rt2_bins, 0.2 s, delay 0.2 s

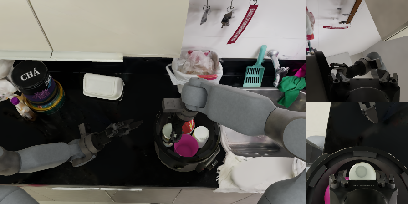R 413 -45 374, -5 24 -97, 99 14 -2, 74. L 415 76 477, 29 -82 50, -36 39 85, 80. Camera 29 10 1308, 49 1 -87, 5 -100 2

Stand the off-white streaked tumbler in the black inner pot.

0 129 107 141 128 128 128 67 128 128 128 128 128 128 54
